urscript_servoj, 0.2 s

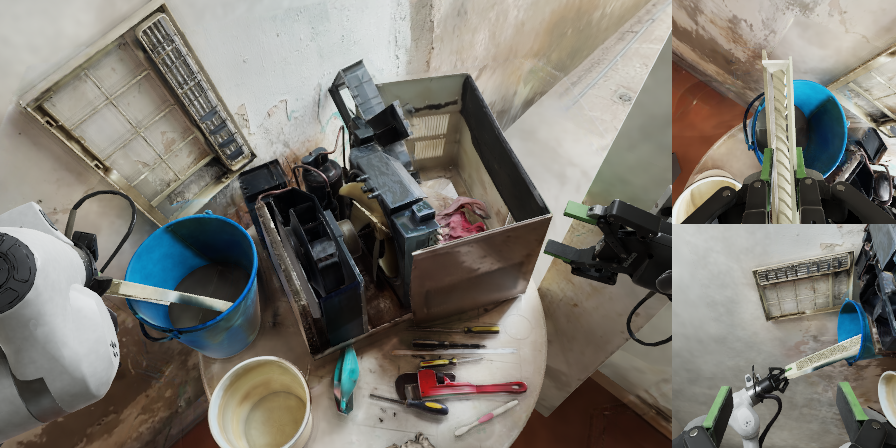R joints -3 -58 -26 -155 71 107 -8, 355 -270 569, 51 86 0, 0 0 -100, 91. L joints 31 -59 -12 -137 -2 111 -58, 340 412 551, 44 33 -84, 90 -22 38, 21. Camera 0 3 1140, 57 5 -82, -4 -100 -9
servoj([-0.0541, -1.0056, -0.4555, -2.7006, 1.2348, 1.8631, -0.1339]) # right
rq_move(0) # right
servoj([0.5367, -1.0217, -0.2034, -2.3865, -0.0272, 1.9353, -1.0044]) # left
rq_move(197) # left

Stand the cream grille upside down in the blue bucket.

rq_move(1) # right
servoj([0.5164, -1.0634, -0.2026, -2.4649, -0.0577, 1.9957, -1.0178]) # left
rq_move(255) # left
